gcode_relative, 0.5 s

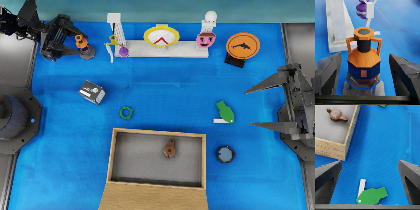R 4 -216 204, -2 83 -56, 98 14 16, 66. L 249 260 57, -26 -96 -5, -97 26 1, 55. Camera -137 -2 687, 28 1 -96, 2 -100 -1

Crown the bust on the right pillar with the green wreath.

T1 G91 G1 X2.4 Y112.4 Z-0.6 A-24.0 B-11.4 C24.9 S66.7
T2 G91 G1 X-16.2 Y18.4 Z66.8 A4.8 B-2.0 C-4.1 S55.1
